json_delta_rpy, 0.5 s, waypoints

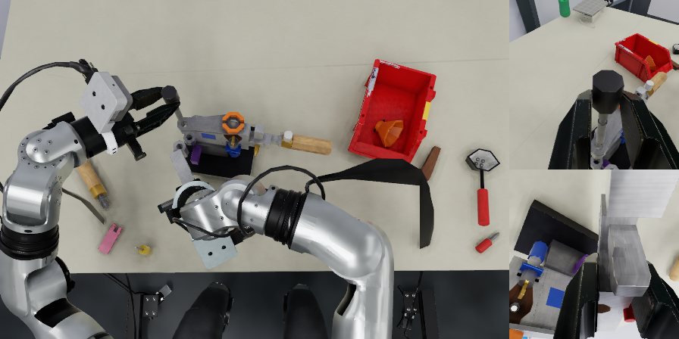R 266 95 124, 22 13 -97, -50 86 0, 20. L 377 131 258, 62 -73 -28, -76 -65 0, 20. Camera 137 -6 823, 26 2 -97, 8 -100 0

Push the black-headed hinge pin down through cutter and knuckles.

{"right": {"position": {"x": 6.8, "y": -1.0, "z": -0.1}, "rotation": {"roll": 0.0, "pitch": 0.1, "yaw": 0.2}, "grip": 0.06}, "left": {"position": {"x": 0.4, "y": -0.4, "z": 0.0}, "rotation": {"roll": -0.1, "pitch": -0.1, "yaw": 0.2}, "grip": 0.07}}
